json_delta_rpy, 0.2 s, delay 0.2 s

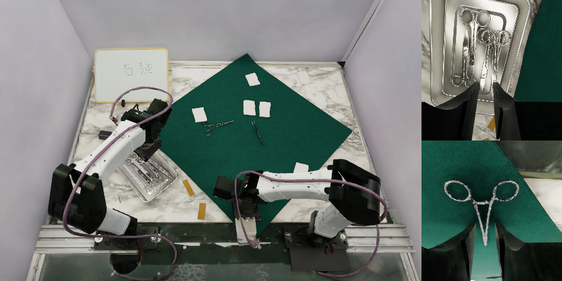R 113 -71 15, 0 0 -100, -5 100 0, 27. L 253 250 110, 27 38 -89, 80 -60 -1, 22. Camera -172 45 946, 49 -1 -87, -1 -100 1

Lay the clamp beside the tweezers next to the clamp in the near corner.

{"right": {"position": {"x": -0.4, "y": 0.3, "z": 0.1}, "rotation": {"roll": 0.0, "pitch": -0.1, "yaw": 0.1}, "grip": 0.16}, "left": {"grip": 0.24}}
